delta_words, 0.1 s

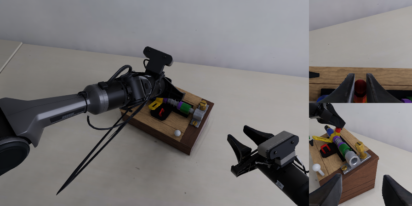R 213 522 289, -47 24 85, 88 0 48, 46. L 31 531 471, 38 64 66, 86 1 -50, 14. Camera 697, 0 80 60, 100 0 0

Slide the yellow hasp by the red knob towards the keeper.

R right 0 close 1 L right 20 near 10 tipright 1 close 6
